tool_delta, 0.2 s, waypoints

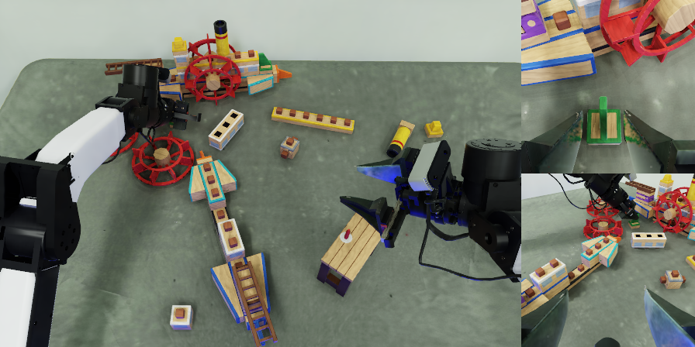R 145 502 341, -80 38 46, 50 0 86, 59. L -192 663 647, 16 70 70, 97 0 -23, 32. Camera 708, 0 81 58, 100 0 0

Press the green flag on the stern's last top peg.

R500500501500500499501 L497500507500499500499
